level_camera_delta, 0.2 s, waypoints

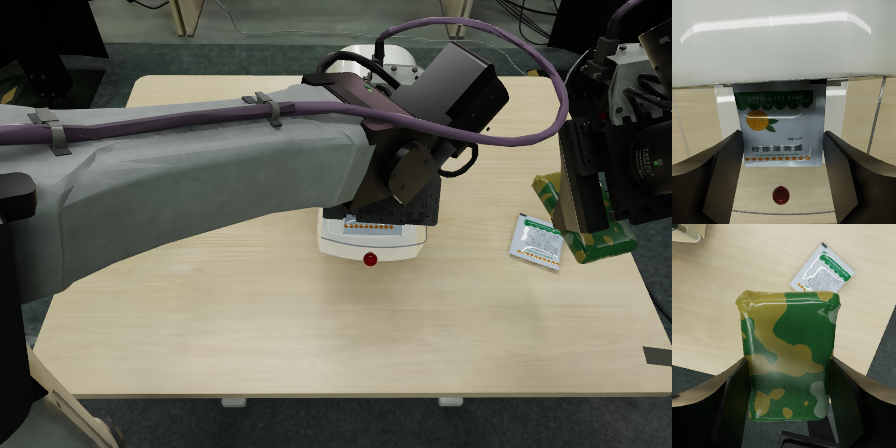R 262 383 299, -16 82 55, 96 0 27, 58. L 49 432 344, 0 74 67, 100 4 -5, 65. Camera 567, 1 81 59, 100 -1 0

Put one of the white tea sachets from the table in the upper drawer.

R500500500500500500493 L499509501498501499515
